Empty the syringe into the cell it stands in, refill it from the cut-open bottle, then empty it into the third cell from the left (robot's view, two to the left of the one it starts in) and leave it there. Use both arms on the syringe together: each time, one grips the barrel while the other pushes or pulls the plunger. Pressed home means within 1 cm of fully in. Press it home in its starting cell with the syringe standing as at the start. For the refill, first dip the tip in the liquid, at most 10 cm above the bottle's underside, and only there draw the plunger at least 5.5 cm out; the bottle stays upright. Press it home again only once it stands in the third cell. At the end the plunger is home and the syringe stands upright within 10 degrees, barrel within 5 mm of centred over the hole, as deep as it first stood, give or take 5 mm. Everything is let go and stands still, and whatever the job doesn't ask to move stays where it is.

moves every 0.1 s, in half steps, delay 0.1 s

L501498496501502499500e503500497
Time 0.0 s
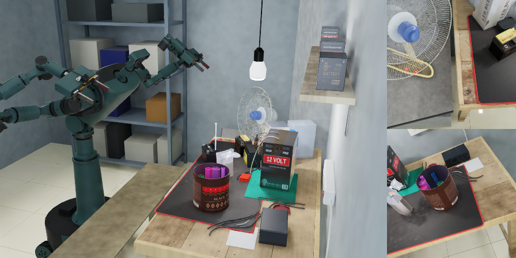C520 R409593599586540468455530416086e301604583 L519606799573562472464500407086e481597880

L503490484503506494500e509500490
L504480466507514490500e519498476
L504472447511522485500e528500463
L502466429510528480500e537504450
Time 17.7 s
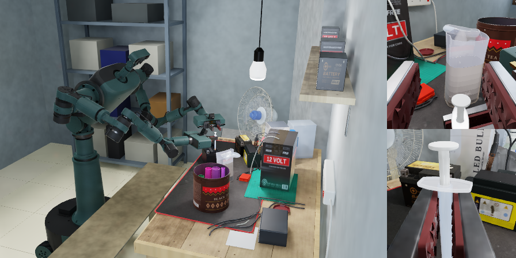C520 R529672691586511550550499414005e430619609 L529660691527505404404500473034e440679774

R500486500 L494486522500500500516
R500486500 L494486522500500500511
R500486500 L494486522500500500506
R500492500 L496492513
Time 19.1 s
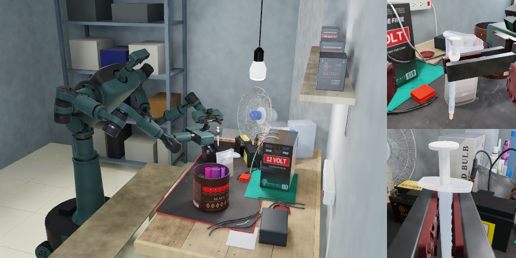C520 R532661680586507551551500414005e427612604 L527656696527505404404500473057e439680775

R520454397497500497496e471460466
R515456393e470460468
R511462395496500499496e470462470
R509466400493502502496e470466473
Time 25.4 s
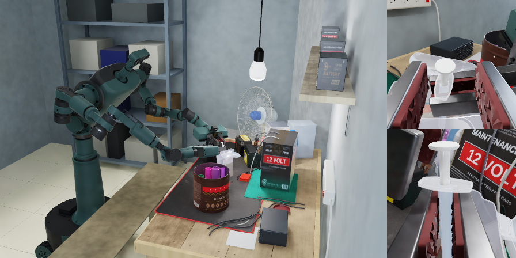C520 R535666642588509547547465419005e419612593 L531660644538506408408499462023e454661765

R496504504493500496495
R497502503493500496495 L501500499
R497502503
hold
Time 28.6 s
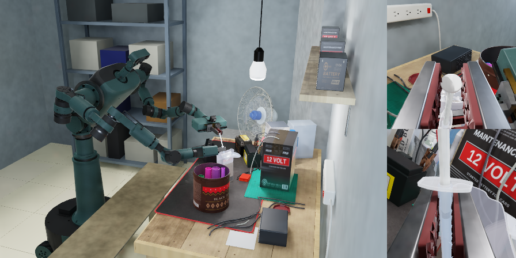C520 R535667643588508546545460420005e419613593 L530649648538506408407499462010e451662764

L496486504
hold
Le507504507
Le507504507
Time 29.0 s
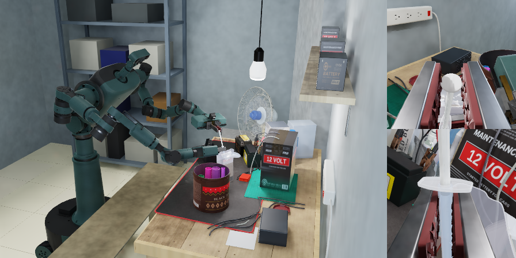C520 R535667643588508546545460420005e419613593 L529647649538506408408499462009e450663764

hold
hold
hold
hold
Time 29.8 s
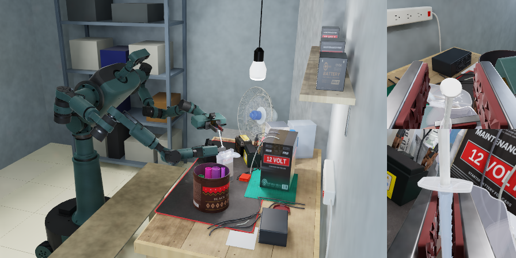C520 R535667643588509546545460420005e419612593 L529646650538505408408499462022e450663765

R503474497510500507495 L498504520
R503472497509500505495 L497502519
R503472497513500506495 L498502520
R503474497510500507495 L497502519
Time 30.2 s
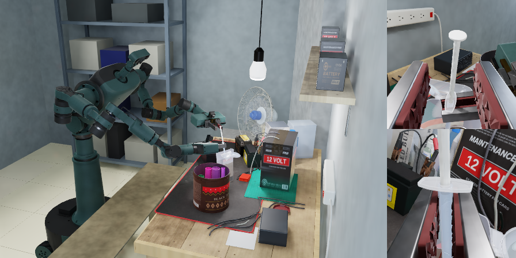C520 R535662643588509546547470417005e418609592 L529646654538505408408499462022e449666766

R503474497510500507495 L497496519503500500522
R503470497513500506495 L497488521506502503522e509506511
R503472497512500505495 L498486520506502503508e513504512
R503474497510500507495 L500488518504502501500
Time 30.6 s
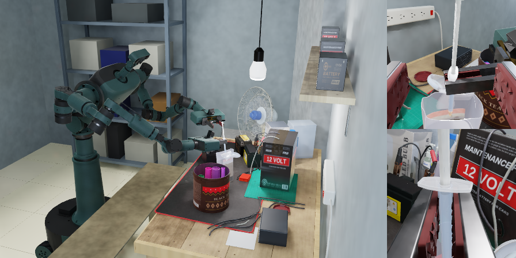C520 R536657642588509547548480415005e417605592 L528644658537507408407499462044e449668768

R503472497510500507495 L498488520504502501500
R503474497509500505495 L497488519504502501500
R503474497510500507495 L497486519504502501500
R503472497513500506495 L497484521506502503500
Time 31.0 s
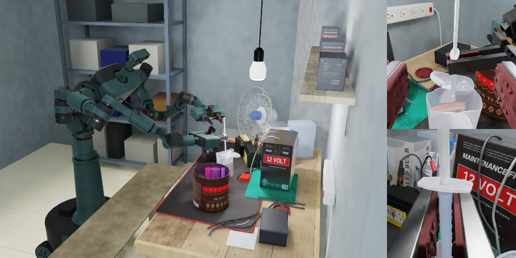C520 R536651641587510548549489413005e417601592 L528642662536511407407500464044e450668769

R501474499512500505495 L498486520506502503500
R500486500 L500494508
R500494500
hold
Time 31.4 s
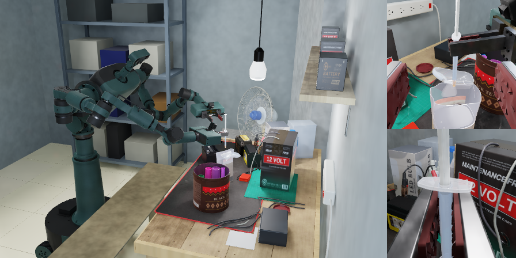C520 R537647641587510549549496413005e416598592 L528640665535514407406499465044e452668770

hold
L502504513e502506504
L511516545503500503500e505518518
L516532584506500508500e509532535
L512548615509502511500e510544549
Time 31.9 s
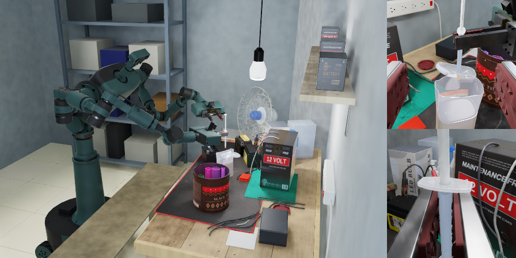C520 R537647641587510549549496413005e416598592 L529641672534516407406498465044e452671773

L502556636513504509500e508552560
L485554645514506505500e504554568
L471556640516508503500e498552571
L462552624516508501500e494544564
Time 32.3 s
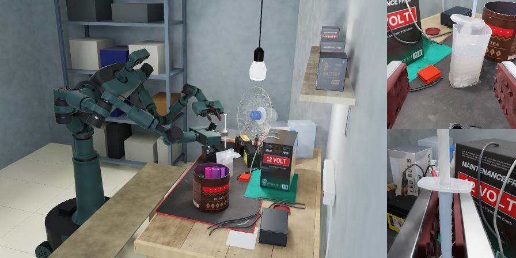C520 R537647641587510549549496413005e416598592 L527652701529526408405497469044e454681785

L461540597514506499500e493534553
L475524558508504500500e496518531
L491510522e501506511
L499502504
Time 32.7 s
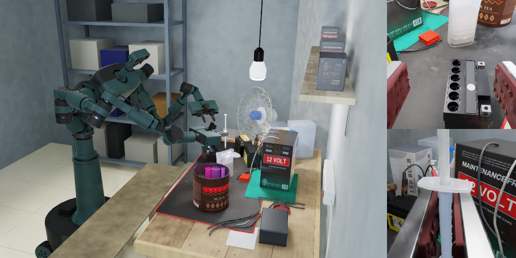C520 R537647641587510549549496413005e416598592 L521659718526533409404499472044e453687794

hold
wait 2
R499502507e503502503
R500506527501498499495e509506508
R499512552503496497495e516514515
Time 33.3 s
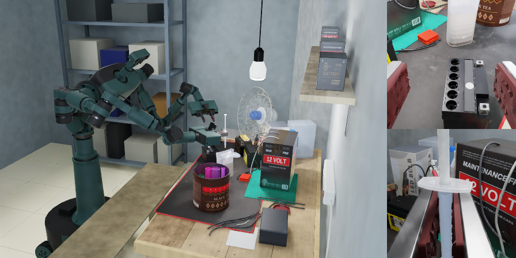C520 R537647642587509549549496413005e416599593 L521659719526533409404499472044e452688795

R496516577504496496495e522520520
R494522591504496496495e527526527
R491528602505496497496e531530531
R487530607e532532534
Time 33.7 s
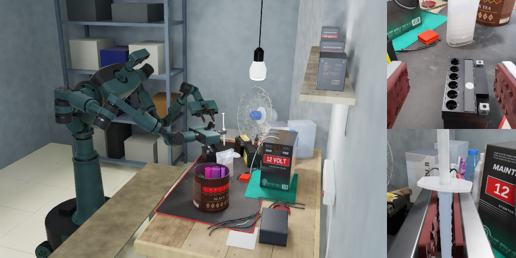C520 R536651658586505551551497414005e421603597 L521659719526533409404499472044e452688795

R483534606504500501495e529534537
R482536602e529536539
R478540593502502504496e526534540
R476540586500504506495e523532537
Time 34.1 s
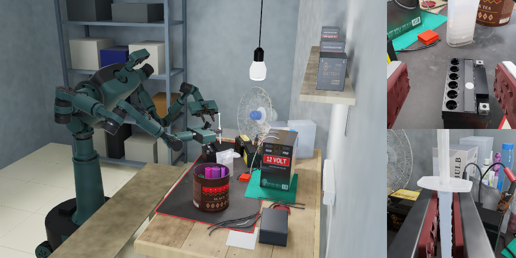C520 R533659680586505551551498414005e427610605 L521659719526533409404499472044e452688795

R477538576499502507496e519530533
R479532559499502507496e514524526
R481526545e510518522
R489516525500500503496e506510514
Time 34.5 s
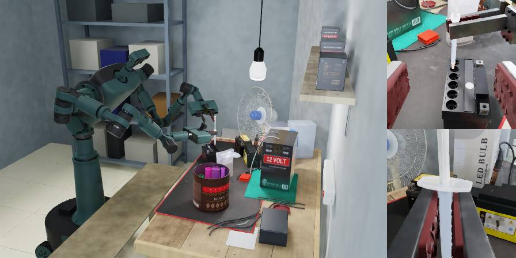C520 R528666695587509549549500413005e431616611 L521659719526533409404499472044e452688795

R496506510e502502504
hold
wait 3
R500504503
R500508503
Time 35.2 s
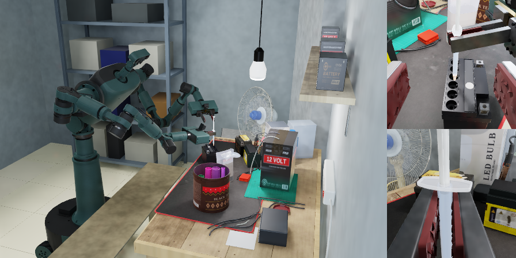C520 R527668697586510549550500413005e432617613 L521659719526533409404499472044e452688795

R500510503
R500508503
R499506504
R500504503
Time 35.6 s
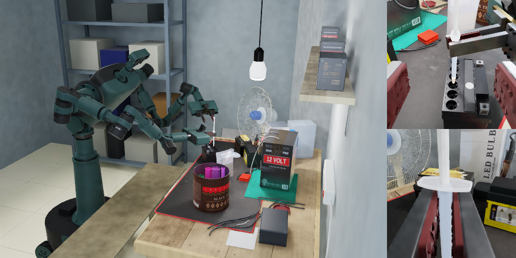C520 R527670698587510549549501413005e432618613 L521659719526533409404499472044e452688795

R500504500
R500506500
R500508500
R500506500
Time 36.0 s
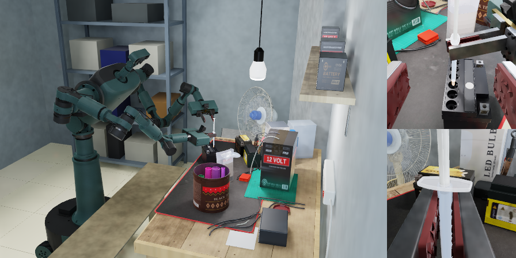C520 R527671698587510549549500413005e432619614 L521659719526533409404499472044e452688795

R500506500
R500506500
R500506500
R500506500
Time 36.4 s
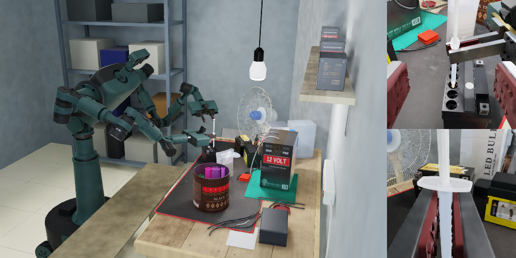C520 R527672698587510549549500413005e433620614 L521659719526533409404499472044e452688795

R499506501
R499506501
R500506500
hold
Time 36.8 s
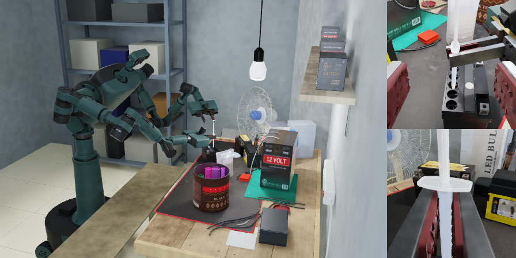C520 R527674698587510549549500413005e433621614 L521659719526533409404499472044e452688795

hold
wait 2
L502494489499502499500e501498496
L508480459488502495500e498496490
L515466430475502491500e492494482
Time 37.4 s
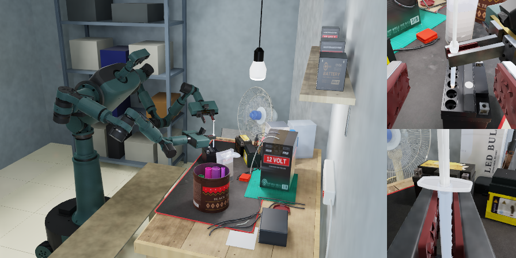C520 R527674698587510549549500413005e433621614 L521659717525532409404499473044e452687794

L518458417470502492500e489492477
L520460421470500495500e490490475
L518468435474498496500e490492478
L511480461484498497500e494496486
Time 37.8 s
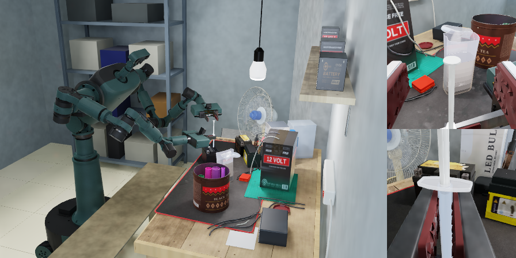C520 R527674698587510549549500413005e433621614 L525651700526511404403499474044e450686790

L505492486494498497500e498498496
hold
hold
hold
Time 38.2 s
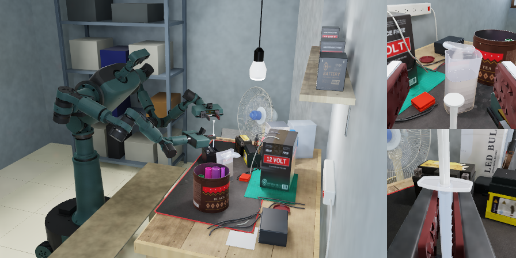C520 R527674698587510549549500413005e433621614 L526648696527505404404499473044e450685788

hold
R501504501 L499502499499502501460
R501510501499500501495 L497502500500502503460
R501510501 L500504500501500501471
R501508499499500501495 L500506500500500500490
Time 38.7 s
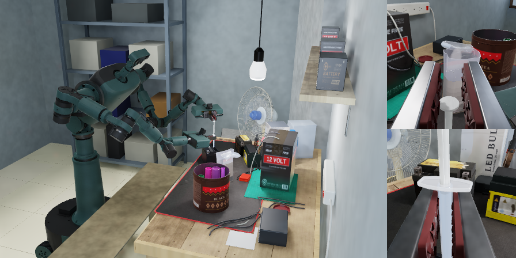C520 R527675698587510549549500413005e433622615 L526649696527505404404499473005e450685788

R500504500 L500512500
L500516500
L500522500
L500526500
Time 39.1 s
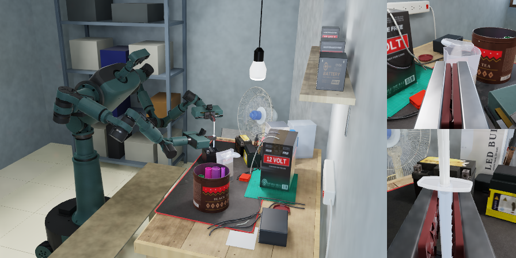C520 R527675698586511549549500413005e433622615 L526651696527505404404499473000e449686789

L500528500
L500524500
L499522499
L499520499
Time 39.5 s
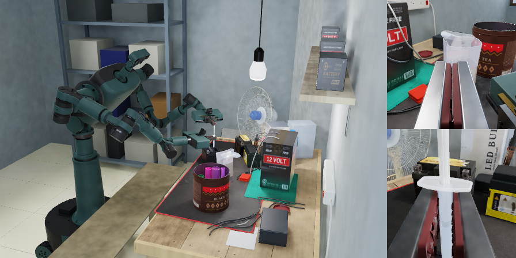C520 R527675698586511549549500413005e433622615 L526656696527505404404499473000e447687790

L500518500
L500516500
L500514500
L500514500
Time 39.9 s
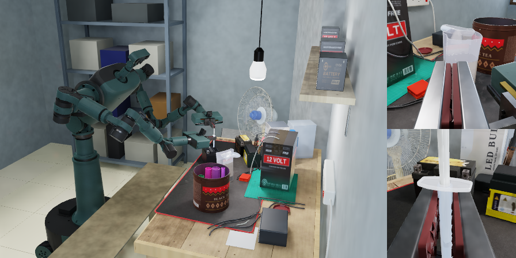C520 R527675698586511549549500413005e433622615 L526659696526505404404499473000e446688791

L499510501
L499510501
L500510500
L500508500
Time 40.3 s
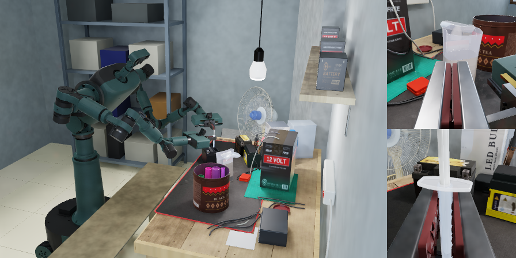C520 R527675698586511549549499413005e433622615 L526662696526505404404499473000e445689791

L500508500
L500508500
L500508500
L500506500
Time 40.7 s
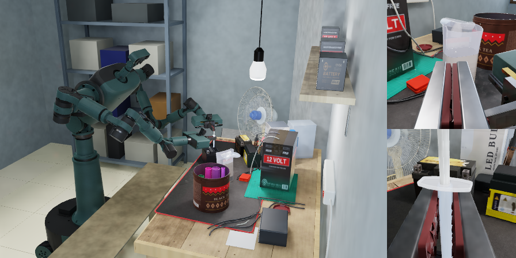C520 R527675698586511549549499413005e433622615 L526663696526505404404499473000e445689792

L500506500
L500506500
L500506500
L500506500
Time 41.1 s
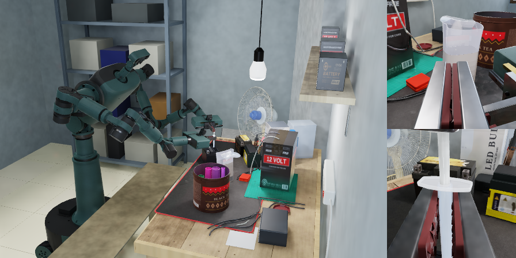C520 R527675698586511549549499413005e433622615 L526664696526505404404499473000e444689792

L500506500
L500506500
L500506500
L500506500
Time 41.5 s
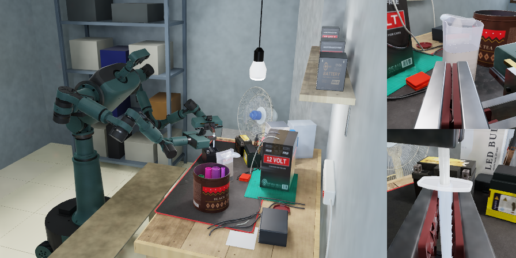C520 R527675698586511549549499413005e433622615 L526665696526505404404499473000e444690792

L500506500
L500504500
hold
hold
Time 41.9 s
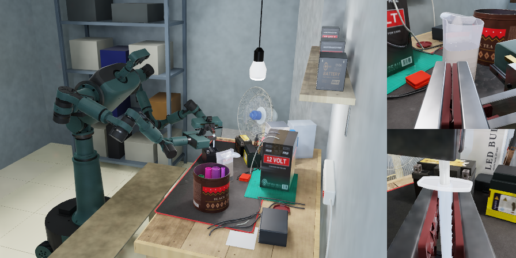C520 R527675698586511549549499413005e433622615 L526666696526505404404499474000e444690792

hold
L500494500
L500488500
R500500500500500500535 L500494500
R500500500500500500535
R500500500500500500523
R500500500500500500505
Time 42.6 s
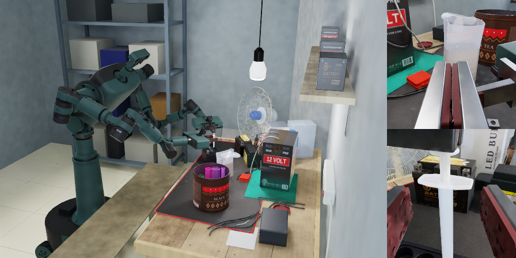C520 R527676698586511549550499413037e433622615 L526666696527505404404499473000e444690792

hold
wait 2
R491494495 L497488503
R482488490 L496478507
R480486490 L496478513
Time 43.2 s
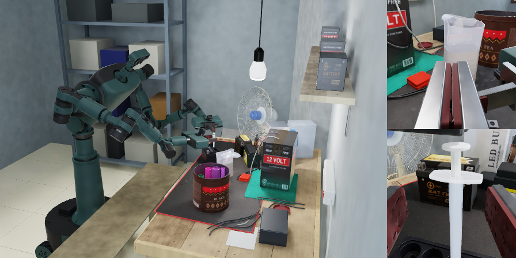C520 R526675699586511550550500413040e433621614 L526664697527505404404498473000e444690792

R482484487 L497482519
R481484488 L495484520
R481486485 L494486522
R481486488 L494486522
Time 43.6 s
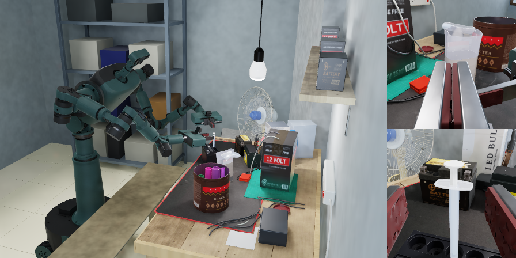C520 R521672696586511550550500413040e431618610 L525659701527505404404499473000e445690793

R481484488 L494486522
R481484488 L494486522
R481486488 L494486522
R488492492 L496494513
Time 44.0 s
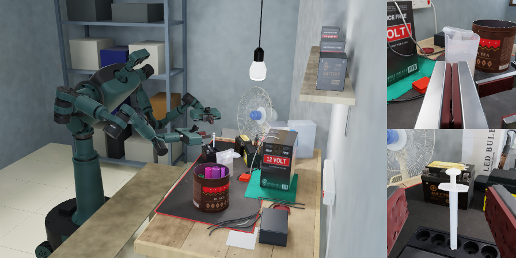C520 R517669694586511550550500413040e429615607 L524656705527505404404499473000e445691794

R498498496
hold
hold
hold
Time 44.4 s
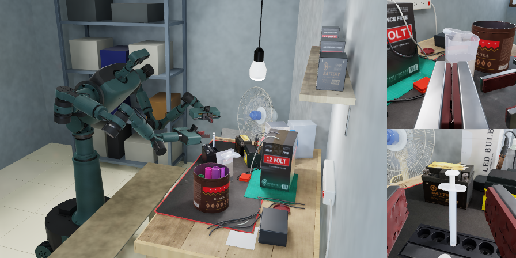C520 R516668693586511550550500413040e428614606 L523655707527505404404499473000e444691795

hold
hold
hold
hold
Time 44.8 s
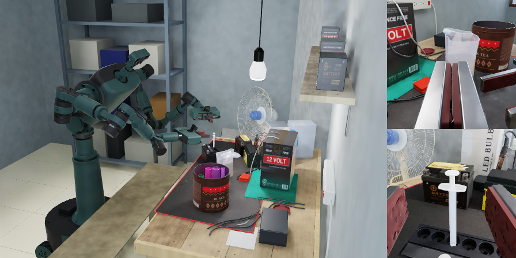C520 R516668693586511550550500413040e428614606 L523655707527505404404499473000e444691795

hold
hold
hold
hold
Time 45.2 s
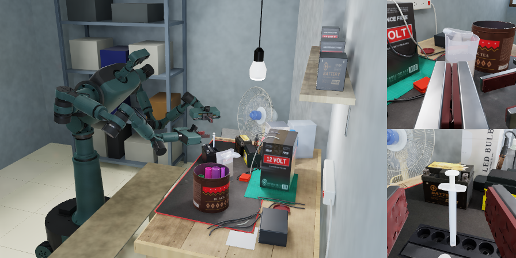C520 R516668693586511550550500413040e428614606 L523655707527505404404499473000e444691795

hold
hold
hold
hold
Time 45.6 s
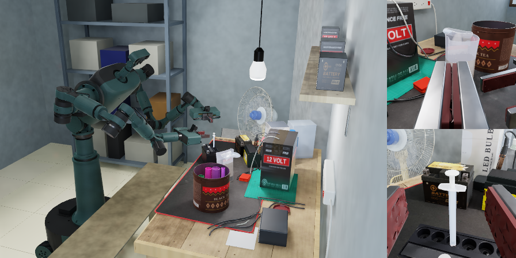C520 R516668693586511550550500413040e428614606 L523655707527505404404499473000e444691795

done
